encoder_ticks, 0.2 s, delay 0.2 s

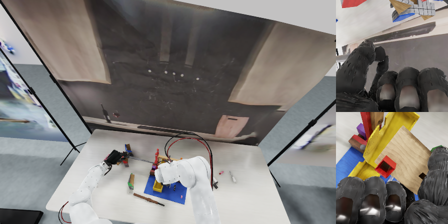R joints 36 -106 -62 -100 -93 -23 -20, 444 -33 169, 87 -28 -40, 35 -22 91, 46, tips -13 -111 187, -15 -174 186, -4 -125 121, 9 -127 110, 20 -126 101. L joints 43 -46 -9 -34 44 -31 68, 564 316 134, 25 -77 -59, 81 -16 56, 17, tips 6 125 183, 0 162 182, 1 125 124, 13 124 111, 23 124 101. Camera -57 -39 1274, 71 3 -71, 5 -100 1
2454,846,1341,907,994,1788,1819,46,-13,-111,187,-15,-174,186,-4,-125,121,9,-127,110,20,-126,101,2537,1529,1948,1659,2549,1694,2816,17,6,125,183,0,162,182,1,125,124,13,124,111,23,124,101

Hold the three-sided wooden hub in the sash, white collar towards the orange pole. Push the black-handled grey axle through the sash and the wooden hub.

2381,837,1315,1003,877,1760,1705,0,-14,-112,187,-15,-174,186,-4,-125,121,9,-127,110,20,-126,100,2543,1545,1944,1621,2540,1711,2798,0,6,125,183,0,162,182,1,125,124,13,124,111,23,124,101
